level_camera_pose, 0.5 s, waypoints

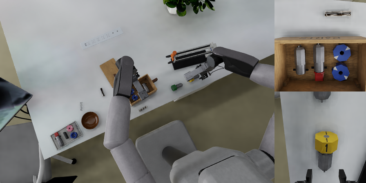R 392 1062 347, 3 100 2, -41 -1 91, 42. L -23 1008 292, 9 99 6, -85 11 -52, 39. Camera 1120, 0 98 22, 100 0 0
R598765337503600502459499591042 L494752323509599506415511448039

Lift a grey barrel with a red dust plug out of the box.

R598765337503600502459499591044 L504770312509599506415511449038
